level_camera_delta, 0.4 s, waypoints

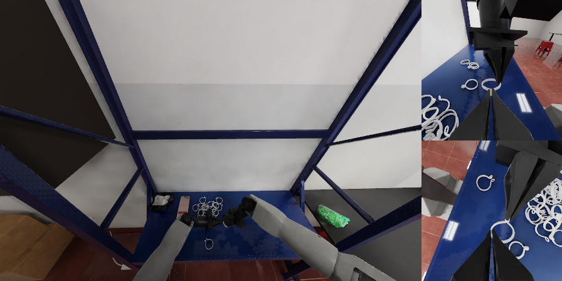R 116 808 302, -47 87 -16, -35 -1 94, 3. L 68 805 317, 97 22 5, 6 -5 -100, 3. Base. Camera 881, 0 55 83, 100 -1 0

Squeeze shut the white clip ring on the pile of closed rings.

R500499498500499500499 L500500500500500500532 B500500500
